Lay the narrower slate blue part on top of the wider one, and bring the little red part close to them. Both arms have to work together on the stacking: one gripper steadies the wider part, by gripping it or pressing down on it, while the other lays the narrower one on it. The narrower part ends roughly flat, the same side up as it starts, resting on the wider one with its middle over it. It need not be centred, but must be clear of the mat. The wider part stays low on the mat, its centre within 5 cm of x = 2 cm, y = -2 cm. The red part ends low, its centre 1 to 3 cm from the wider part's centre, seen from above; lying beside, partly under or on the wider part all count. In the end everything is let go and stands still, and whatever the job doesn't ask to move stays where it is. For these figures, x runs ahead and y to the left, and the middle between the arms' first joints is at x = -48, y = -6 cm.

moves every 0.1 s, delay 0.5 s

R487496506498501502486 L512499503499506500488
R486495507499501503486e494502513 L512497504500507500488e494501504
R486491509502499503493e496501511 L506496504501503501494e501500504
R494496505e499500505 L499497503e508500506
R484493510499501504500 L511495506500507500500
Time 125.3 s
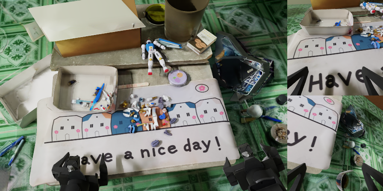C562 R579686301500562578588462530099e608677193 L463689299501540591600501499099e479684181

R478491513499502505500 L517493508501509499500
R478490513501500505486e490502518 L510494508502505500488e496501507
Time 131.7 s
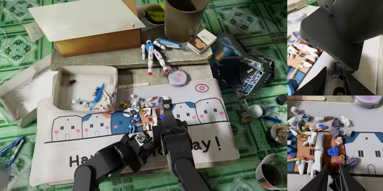C562 R523698327490577563599500517020e574671236 L514696310573550547554500416030e457679216

R499502498 L500502499
R499502498
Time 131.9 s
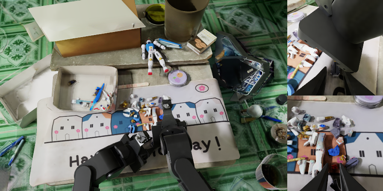C562 R522698327489577563599500517020e575671236 L514696310573550547555500416030e457679216

R499502499
hold
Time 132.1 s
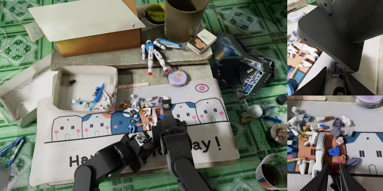C562 R522698327489577563599500517020e575671236 L514696310573550547555500416030e457679216

hold
hold
hold
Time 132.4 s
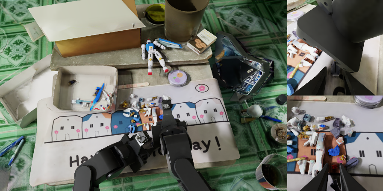C562 R522698327490577563599500517020e575670236 L514696310572550547555500416030e457679216

R500501499500500500486 L500501499500500499481
R499501499499500500486 L500501499500500499482
R502501500499501501495 L499501499500500500491
R502501501
hold
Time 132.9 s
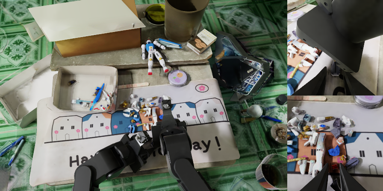C562 R522698327490576564599500517020e575670236 L514696310572550547555500416030e457679216

hold
L499501500500500500506
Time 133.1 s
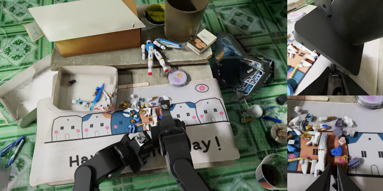C562 R521698327489576564598499518010e575670236 L514696310573550547555500416018e457679216

hold
R501488500 L499501500500507501500
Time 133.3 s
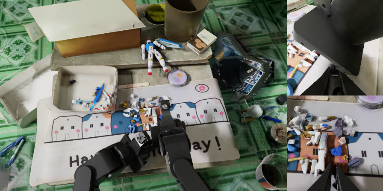C562 R521698327489577563598499518008e575670236 L514696310573549547555500416016e457679216

R501475501 L498501500500514501500
R501467493502496500500 L496503504499517501500
R503463486505492500500 L495503506498517501500
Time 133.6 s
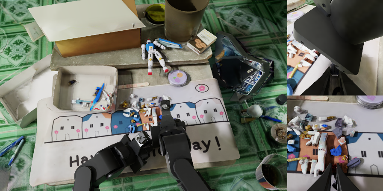C562 R522698327489577563598499518008e575670236 L514696310573549547555500416016e457679216

R499469477506489501500 L496503505498515501500
R491482466504488501500 L496503505499513501500
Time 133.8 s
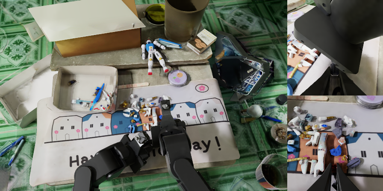C562 R522698326489577563598499518008e575670236 L514696309574549546553500415016e456679217

R485493462502488501500 L497502505499511502500
R484496467502489501500 L496503505499510502500
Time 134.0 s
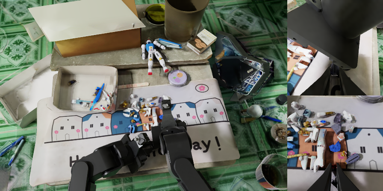C562 R522697324489580559598500517008e575670237 L515696308579549538543501410016e453676221

R486495475502491501500 L497502504499509501500e485475527
R487497478502492501500 L496502504499508502500e485474526
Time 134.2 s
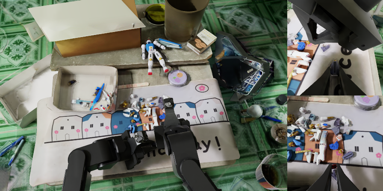C562 R524690323487579560598499522008e579670236 L514696308583548527531500405016e449673227

R488498480502493501500 L495503502499508503500
R492498485501495501500 L497502503499505503500
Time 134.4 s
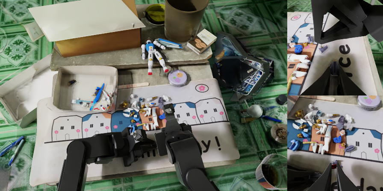C562 R522689316483578559596499529008e582672233 L514696309586548519521501402016e447669233

R495501491501497501500 L497502504
R496502494 L498501503
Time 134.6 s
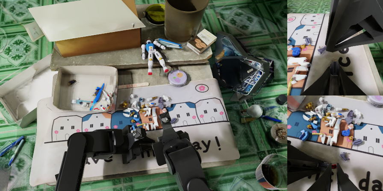C562 R520689310478578558593499536008e583673230 L514696309587547511513500401016e444664239

R497506494 L498501502e492492505
R497507494e505500498 L498501502e491491505
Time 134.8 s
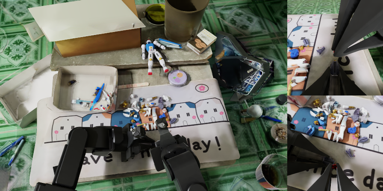C562 R518689308477578558592499539008e584674229 L514696309588548507508500400016e442660242

R498506495 L496502500
R499506496 L498501502
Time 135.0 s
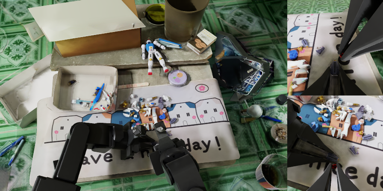C562 R517690306475578557591499540008e584674228 L514696309587548504505500400016e441658244

R499506497 L499501502
R498504496
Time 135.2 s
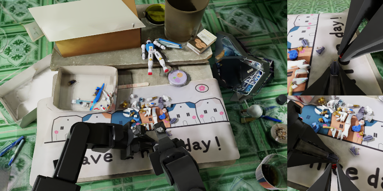C562 R517690306475577558591499541008e584674227 L514696309588548505505500400016e441658245

R498503495 Le494495502
R498502495 Le494495502
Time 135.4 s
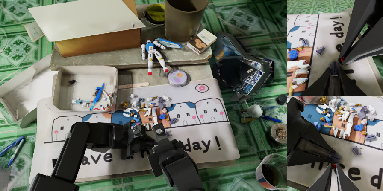C562 R516692306474577558591500542008e585674227 L514696310587550504504500400016e440656246

R498501495
R498501495
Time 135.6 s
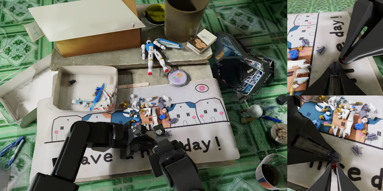C562 R516692306474577558591499541008e585674227 L514696310587549504504500400016e440656246

R498501495
R498500496
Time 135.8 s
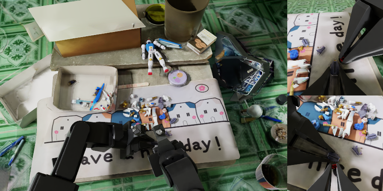C562 R517693306474577558591499541008e585674227 L514696310587549504505500400016e440656246

R499499498
R499498499
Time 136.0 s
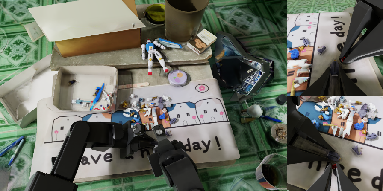C562 R517693306474577558591499541008e585674227 L514696310587549504505500400016e439655247

hold
hold
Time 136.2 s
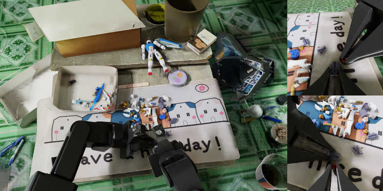C562 R516694305474577558591499542008e585674227 L514696310587549504505500400016e439655247

hold
hold
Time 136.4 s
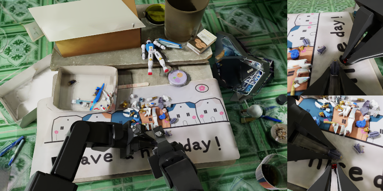C562 R516694305474578558591499542008e585675227 L514696310587549504505500400016e439655247

hold
hold
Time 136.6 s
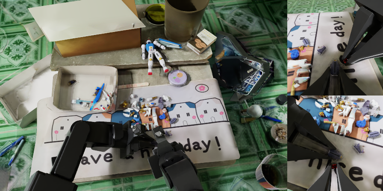C562 R516694305474578558591499542008e585675227 L514696310587549504505500400016e439655247

hold
R501508499
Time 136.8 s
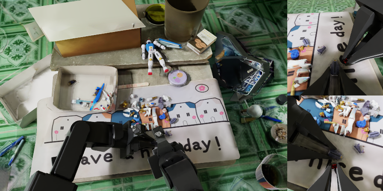C562 R516694305474577558591499542008e585675227 L514696310587549504505500400016e439655247

R501515497
R502517495
R502513497
R502507501499500499511
R502505501499500500511
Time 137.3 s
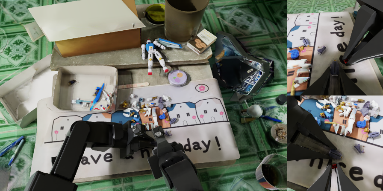C562 R516694305474577558591499542008e585675226 L514696310587549504505500400016e439655247

R502504501499500500508
R503504502
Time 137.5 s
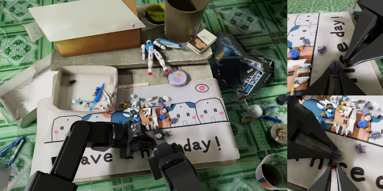C562 R516695304473576559591500542008e586675225 L514696310587549504505500400016e439655247

R503504502
R502503502
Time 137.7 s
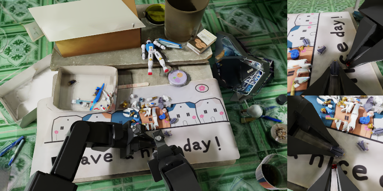C562 R516696304473576558591500542009e586676224 L514696310587549504505500400016e439655247

R502491500
R502480498
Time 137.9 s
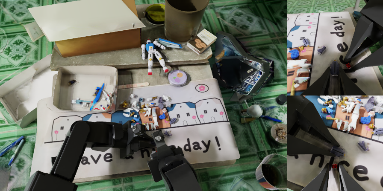C562 R516697303472576558590500543018e586675224 L514696310587549504505500400016e439655247

R503473503502494500500
R504469509505488500500
